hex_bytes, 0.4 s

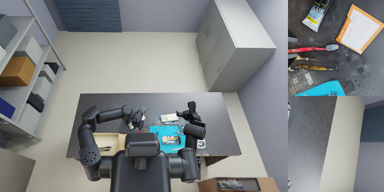R 321 1110 592, -23 57 79, 96 -1 29, 107. L -30 1243 486, 0 100 0, 93 0 -38, 21. Camera 1329, 1 84 54, 100 -2 0

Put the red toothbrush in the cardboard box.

80080080080080080000088C812A517FB8187D4CD6
